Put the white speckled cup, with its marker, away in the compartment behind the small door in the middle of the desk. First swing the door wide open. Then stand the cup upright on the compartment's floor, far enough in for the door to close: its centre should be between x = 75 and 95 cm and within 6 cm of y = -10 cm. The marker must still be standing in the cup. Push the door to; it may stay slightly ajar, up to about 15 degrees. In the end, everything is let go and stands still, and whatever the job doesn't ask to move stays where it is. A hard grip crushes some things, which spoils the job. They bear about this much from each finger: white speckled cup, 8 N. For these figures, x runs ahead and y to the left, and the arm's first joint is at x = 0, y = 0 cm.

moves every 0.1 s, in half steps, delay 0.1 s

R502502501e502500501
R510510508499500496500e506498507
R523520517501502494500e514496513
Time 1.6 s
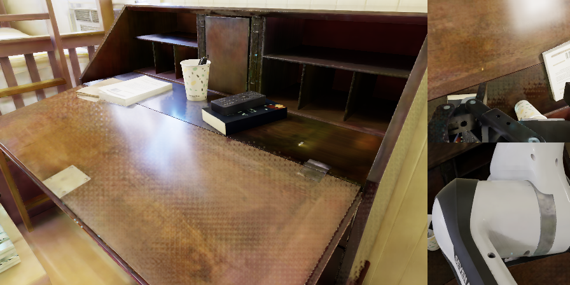C528 R453498398489598518444480580084e356415331

R536534530499502488500e522492523
R548550544498502484500e530490532
R555564555499502480500e539490542
R560574561499502478500e545488549
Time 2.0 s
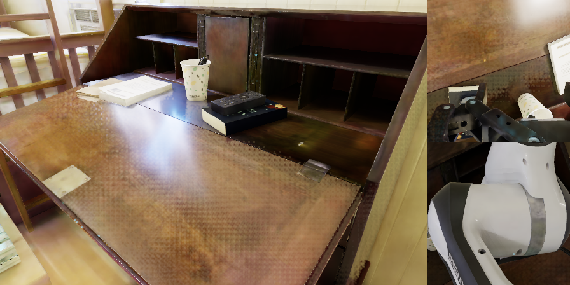C528 R460503403496598518443483580084e359414335

R564582567500502473500e551490555
R563588573500502473500e556492560
R560592576501502471500e561494563
R556594579503500470500e564498567
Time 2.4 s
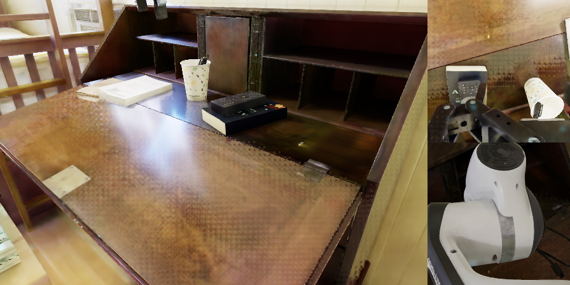C528 R469515413510598519441490580084e366412343

R548596579505500470500e565502571
R540594579507498469500e565506573
R529592577507496469500e565510573
R519588576509496471500e563514571
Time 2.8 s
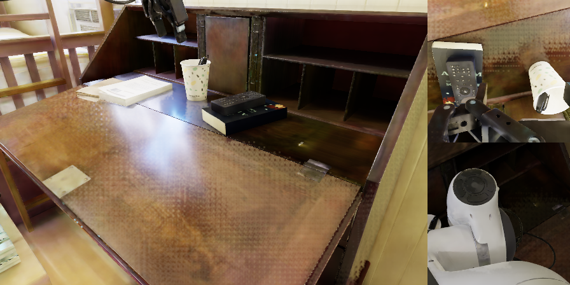C528 R476528425525594523439497579084e376413353

R507584572512494472500e562518569
R496578569515494476500e560522568
R490572560515494478500e557524562
R484562553516494480500e552526559
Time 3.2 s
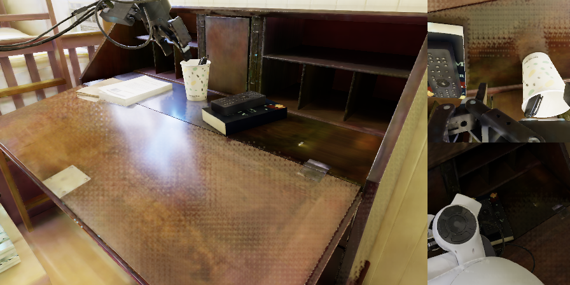C528 R477540437536588530435501576084e384416363

R478554546516494482500e546526553
R473546542515496486500e541524548
R471538534514496488500e535522541
R474530527512496491500e527520535
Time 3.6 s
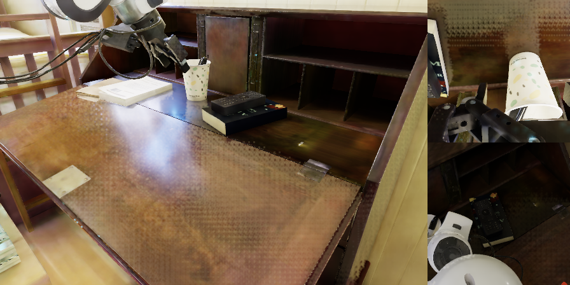C528 R474548443543582537433501574084e391419370

R475520523511496493500e521516526
R479512515509498496500e513510518
R487506507505500497500e506506509
R492502502
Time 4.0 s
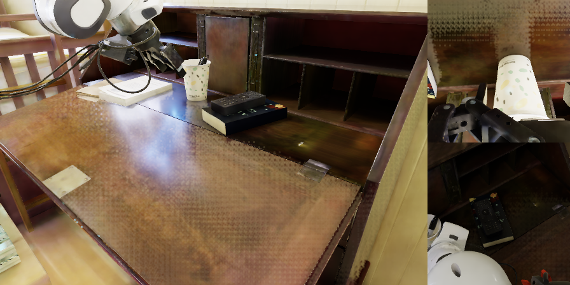C528 R472551446544579541432500573084e394421374

R494498499
R493498498
R495498497
R495498497
R495498497
R495498497
R495498497
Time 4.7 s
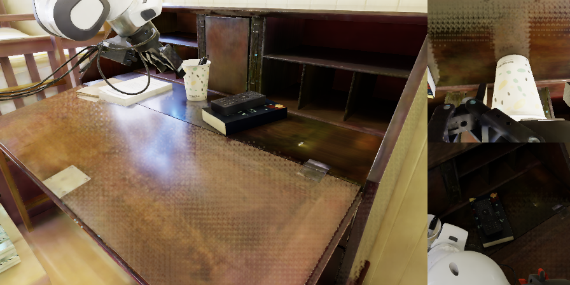C528 R471551447545579542432500573084e394421375

R495500495
R495500495
R497500495
R499498496
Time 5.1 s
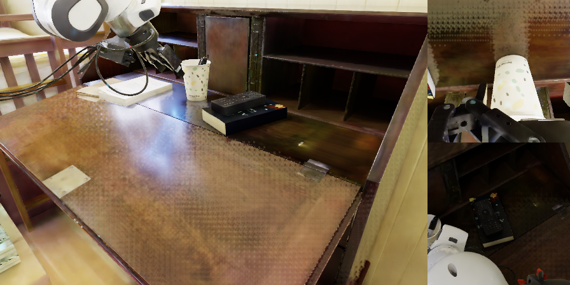C528 R471551447545579542432499574084e394421375

R501498496
R501498496
R501498496
R501498496
R501498496
R501498496
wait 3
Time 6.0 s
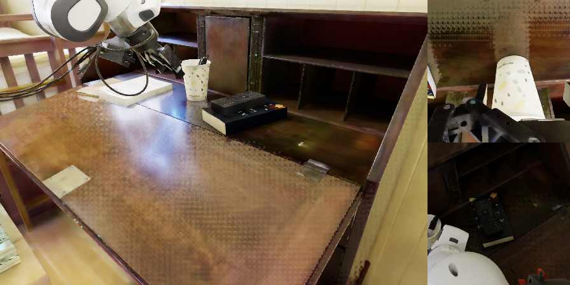C528 R471551446545579542432500573084e394422375

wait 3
R514508513502500500500
R529518528503500497500
R543528539505500497500
R553536549505500495500
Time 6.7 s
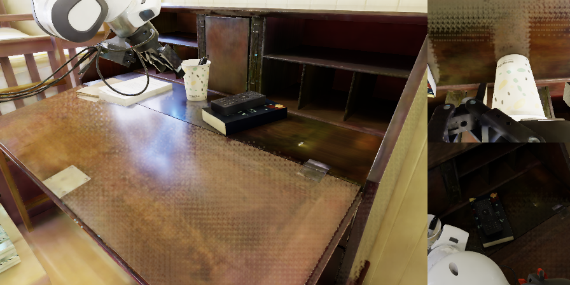C528 R472551447546578543432500573084e396423376

R548536544
R545532542
R543526539
R540520538
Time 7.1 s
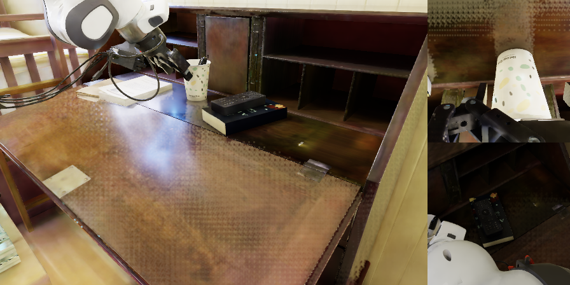C528 R477554452547577544432500573084e400426379

R535516533
R531516527
R529516526
R527518524
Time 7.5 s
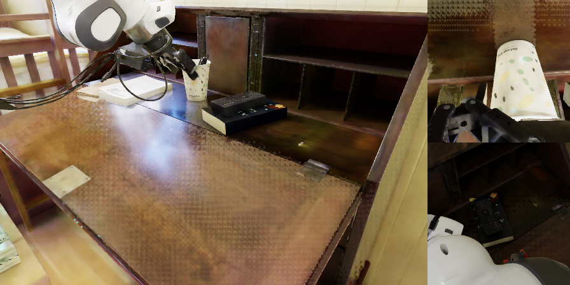C528 R480554455548576544432500574084e402428381

R527518524
R527520524
R524520521
R518520516
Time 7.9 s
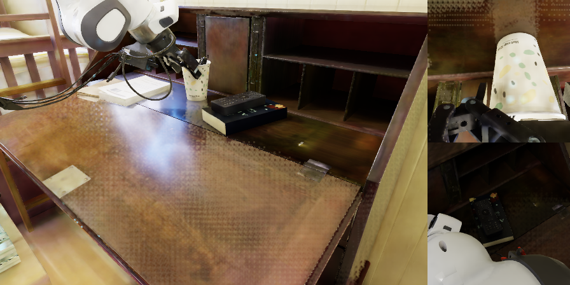C528 R482553457549575545432500574084e403429382

R514520513
R511520510495498505500
R511520510495498505500
R511518510
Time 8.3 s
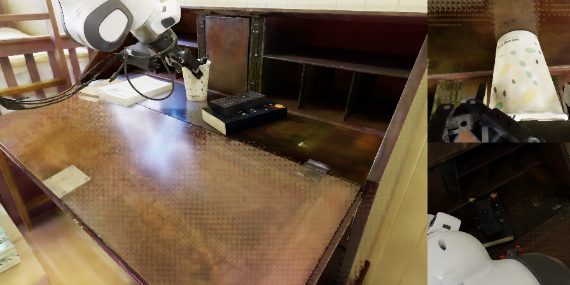C528 R483554457548575545432500574084e403429382

R511518510
R509518510
R507518511
R507518511
R507518511
R507518511
R509518510
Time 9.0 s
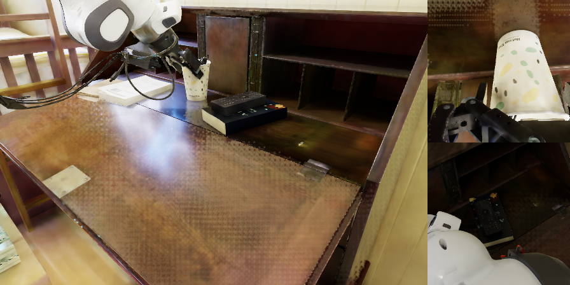C528 R483554457548576544432500574084e403429382

R508514508
R508512506
R505508503
R503508503
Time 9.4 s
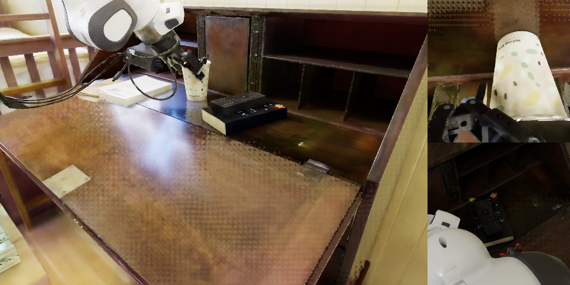C528 R484555458547577544432500573084e404430383

R501506504
R501506504
R501506504
R501506504
R501506504
R503504503
R502504501
hold
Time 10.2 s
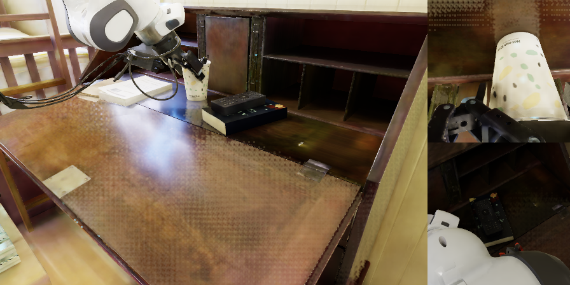C528 R484556458546577544431500573084e404430383

hold
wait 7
R500500500502502500495
R500500500502502500495
hold
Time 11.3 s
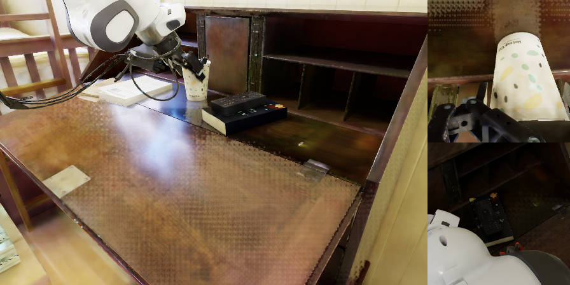C528 R484556458546577544431500573079e405430383

hold
hold
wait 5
R498454500
R496412499
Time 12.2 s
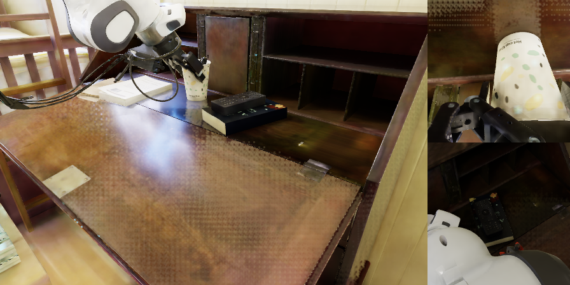C528 R484556458547577544432500573079e404429382

R468414494500496500500
R437432485499492502500
R433462477495492505500
R422486474495490505500
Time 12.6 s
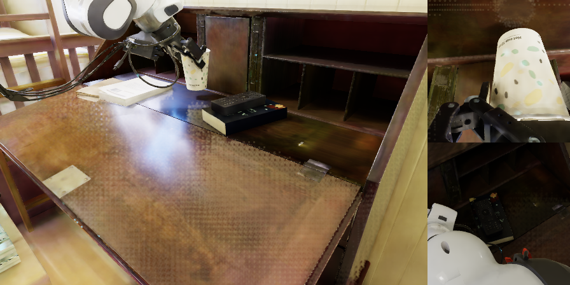C528 R482546460548574547430500572079e400426379

R423496474495492505500
R428498475495492503500
R441492477497494503500
R450492481
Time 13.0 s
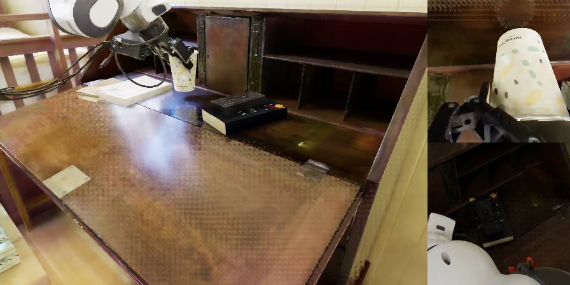C528 R474548458544576547428499569079e397424377

R457492484
R461494485
R464496486
R468496485
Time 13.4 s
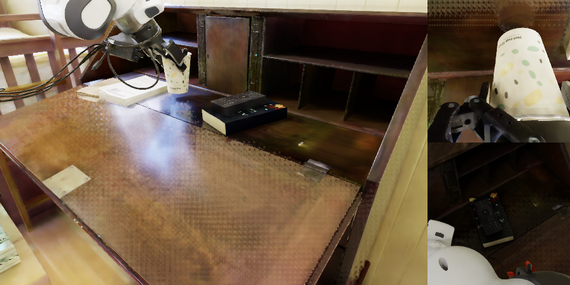C528 R470549457543577547427499568079e396423377

R469496485
R471496484
R476494485
R482492486
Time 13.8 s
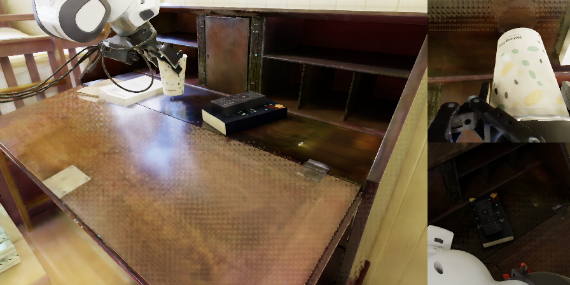C528 R467550457543577547427499569079e395423378

R488490486
R490488486
R492488485
R492488485
R492488485
R492488485
R492488485
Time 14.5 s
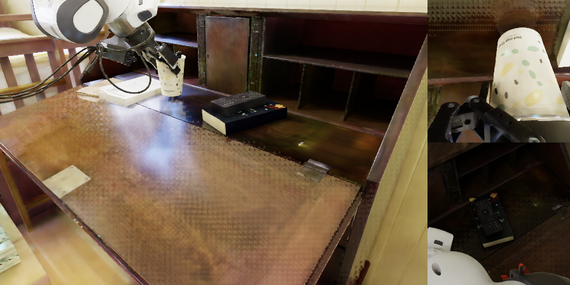C528 R466550457543577547427498569079e395423378

R493488487
R492488492
R495492495
R496496499
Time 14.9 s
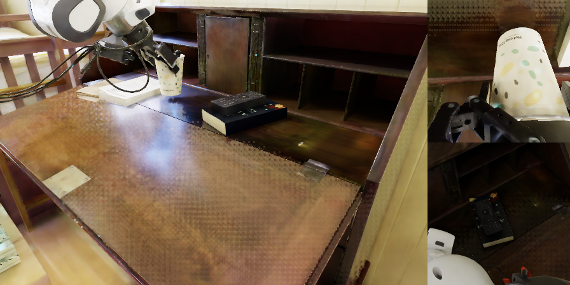C528 R465549455544576547427499569079e394422377

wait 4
R500512502
R500520502
R500526502
R500530502
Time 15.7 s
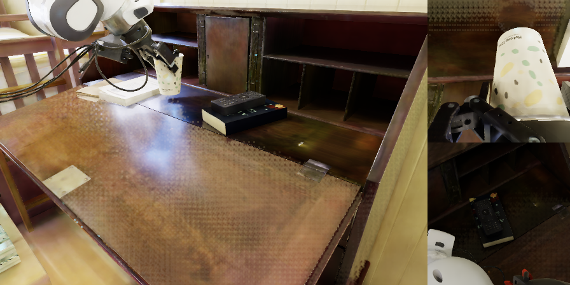C528 R465549455544577547427500568079e393422377

R503528505
R503530505
R506530507
R506532509
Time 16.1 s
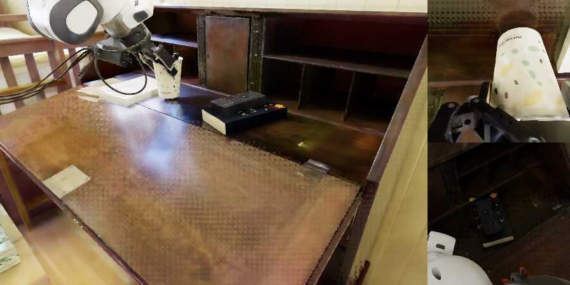C528 R464552454543577546427500568079e394423378

R506528509
R509522510
R509516510
R509514512
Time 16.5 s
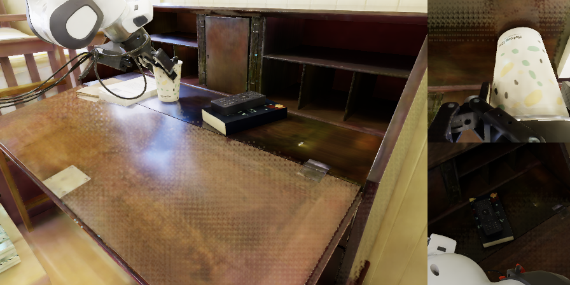C528 R464554454543577546427500568079e396424379

R509512512
R509512512
R509512512
R509512512
R509512512
R509512512
R509510510
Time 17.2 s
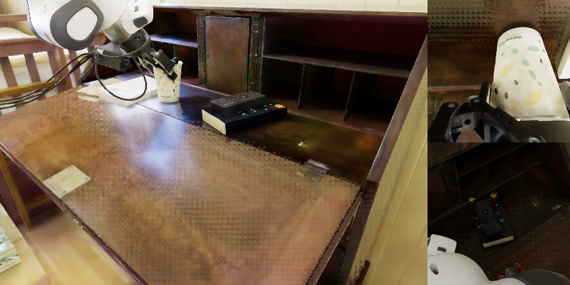C528 R464554454544577547427500568079e396424380

R506506507
R503502503
hold
hold
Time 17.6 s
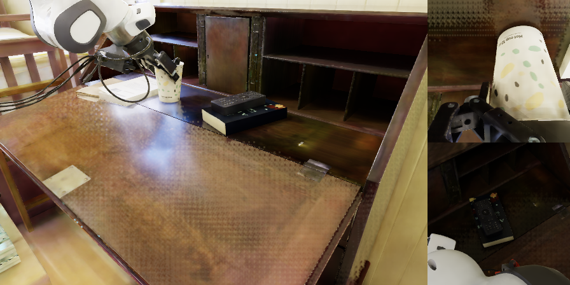C528 R465555456544576547427500568079e397425381

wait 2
R497502497500500500505
R495504495500500500505
R478504477
R461502458
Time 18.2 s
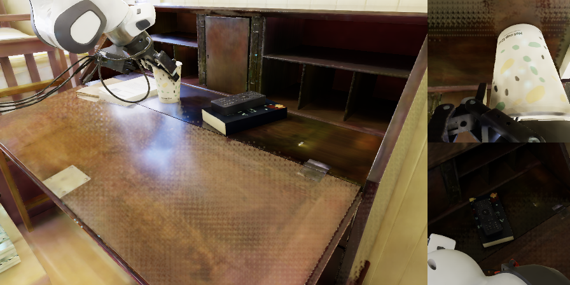C528 R465555455544576547427500568084e397425381

R444486442
R436468431499500502500
R442430438
R452398446
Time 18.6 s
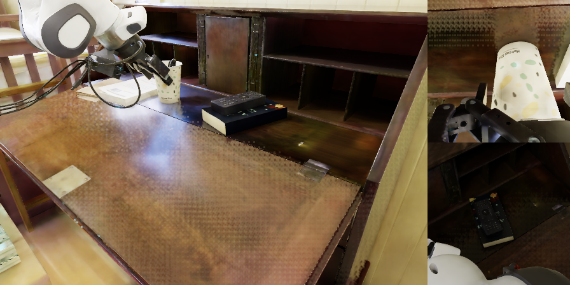C528 R460555450544576547427500568084e395423378

R463410458
R469436464
R472466470
R477488475
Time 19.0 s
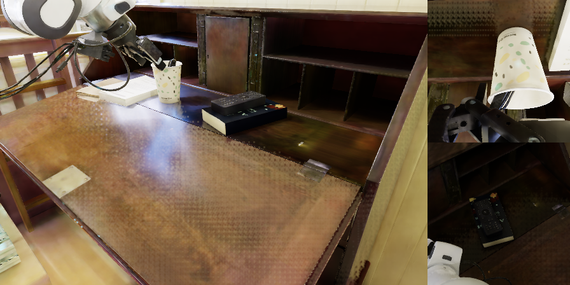C528 R457544447545575548427501568084e387418371

R480496478
R483498482
R486496483
R486494485
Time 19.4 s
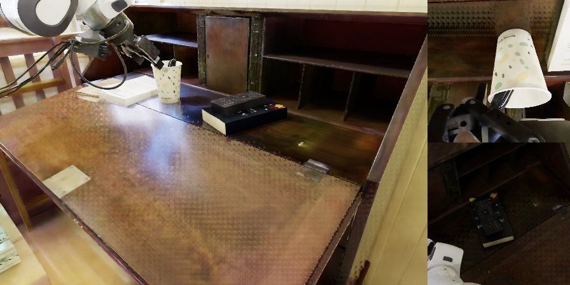C528 R457545446545576548427501568084e386417369

R486494485
R486494485
R486494485
R486494485
R488492484
R491492488
R492494492
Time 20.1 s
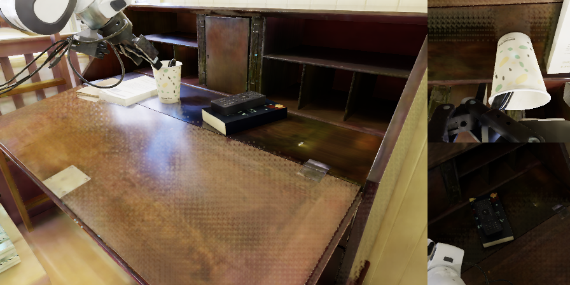C528 R456544445544577547427500568084e385416368

R495498497
R496500499
hold
hold
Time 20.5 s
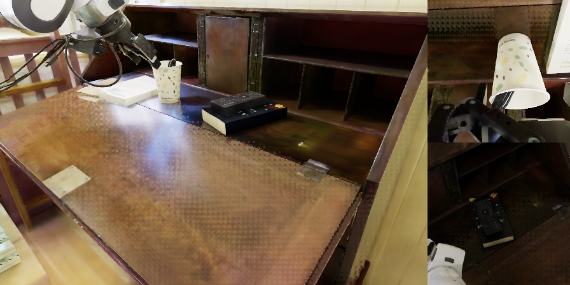C528 R455544444544577547427500568084e383416366

R506462509503500497500
R516422517507500496500
R537416534509504496500
R557422546512508497500
R564444550510510500500
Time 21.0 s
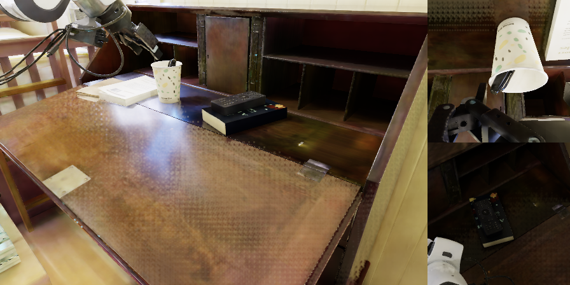C528 R458534447546574549428499569084e380415363

R572474558511512501500
R582494564511512503500
R591510570511514503500
R574520558509510504500
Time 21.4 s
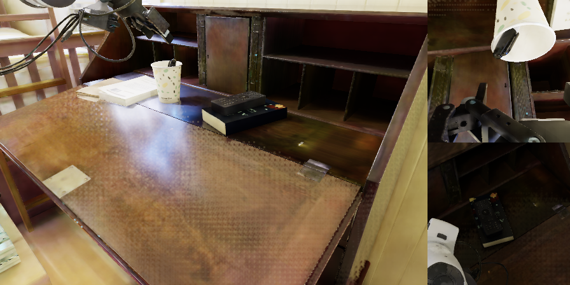C528 R467528454548571551431495572084e381415364

R580530559512514505500
R585536559514518507500
R590534562516520506500
R577532555514516505500
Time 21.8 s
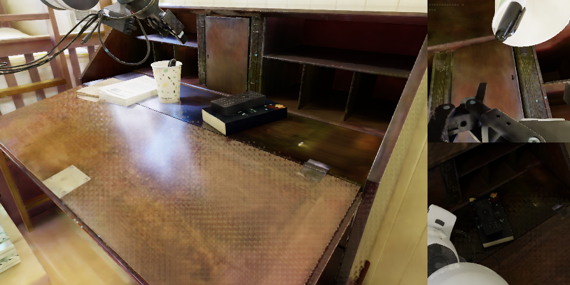C528 R476529460550571551437489577084e388418369

R570534551514516505500
R564532544513514503500
R560530541513514503500
R553530539513512503500
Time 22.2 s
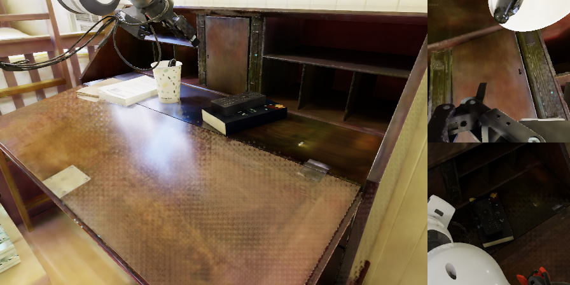C528 R484531464551570551442484580084e394421374

R547528534511512501500
R541528531510510500500
R538526528510508500500
R533524527510508500500
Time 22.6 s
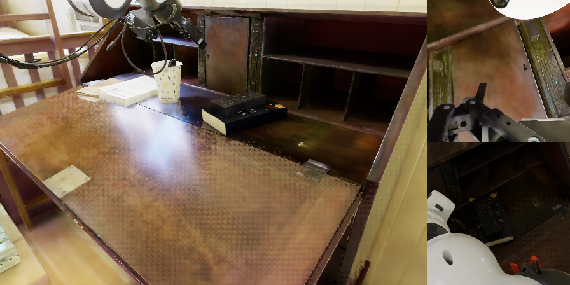C528 R488532467552569551446480582084e397423377

R533524527508508500500
R533524525508508500500
R528524520508506498500
R521524518506504499500
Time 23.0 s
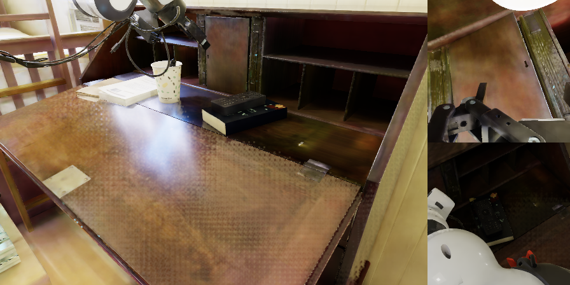C528 R490533468552568551448478583084e399425378

R518522514505504497500
R516520515
R515520513
R514520513
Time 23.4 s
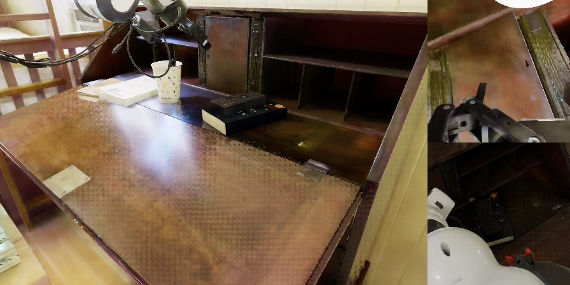C528 R491533468552568551448478583084e399425379

R514520513
R514520513
R514520513
R514520513
R512522514
R509518510
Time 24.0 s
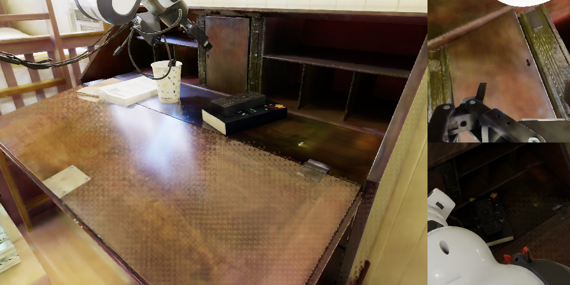C528 R492534469554567551449477583084e400426380

R506510507
R503502503
hold
hold
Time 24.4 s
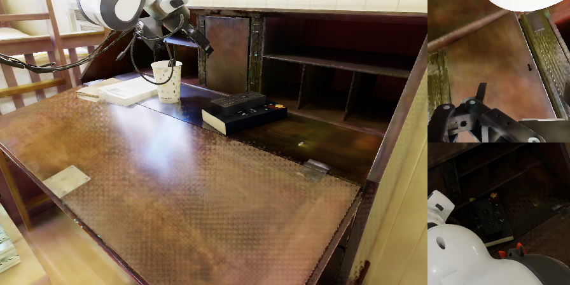C528 R492536470554567552450476583084e402428381

hold
hold
hold
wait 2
R501498498
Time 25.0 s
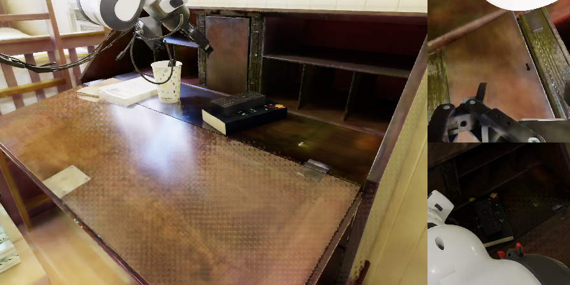C528 R492536471554566552450476583084e402428381

R501498498
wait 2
R510498506
R517496510
R520498516
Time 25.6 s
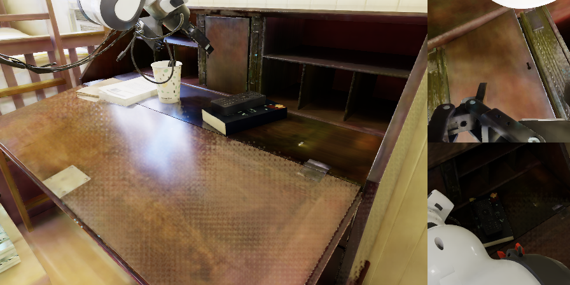C528 R493535471554566552449477583084e402428382

R521502518
R518508514
R518512514
R517512512495500505500
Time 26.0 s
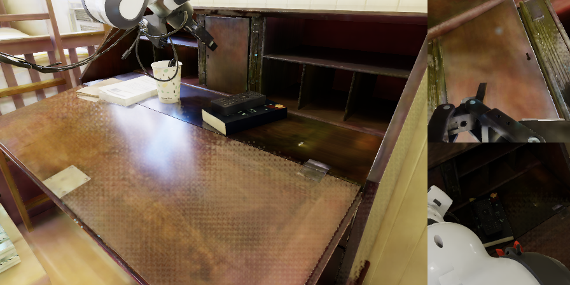C528 R496534473555565552449477583084e403429382

R519512512495500505500
R517510510497500505500
R510510508
R505512503
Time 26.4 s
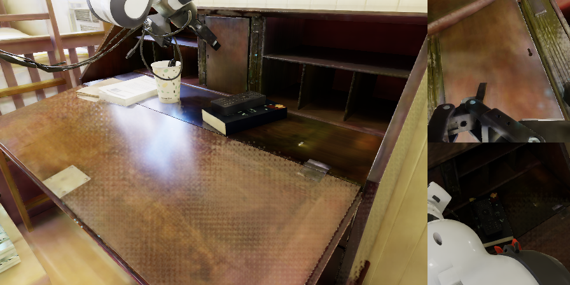C528 R498534474555565552449477583084e404430383

R502514501497500505500
R502512500
R502510501
R502510500
R502510500
R502512500
R502512500
R502512500
R502510500
R502510500
